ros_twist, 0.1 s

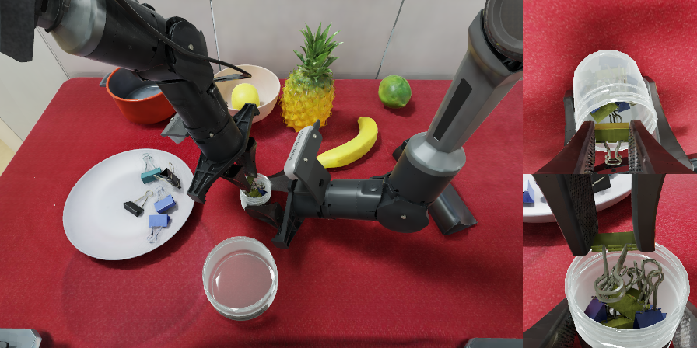R 266 -8 26, 30 85 -44, 94 -34 -1, 51. L 268 12 77, -2 -32 -95, 90 -42 12, 18. Camera -2 -22 458, 59 2 -81, 2 -100 -1

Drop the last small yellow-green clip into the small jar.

right_twist: {linear: {x: 0.000, y: 0.000, z: 0.000}, angular: {x: 0.00, y: 0.00, z: 0.00}}
right_gripper: {position: 0.047}
left_twist: {linear: {x: 0.000, y: -0.001, z: -0.003}, angular: {x: 0.00, y: 0.00, z: 0.00}}
left_gripper: {position: 0.011}
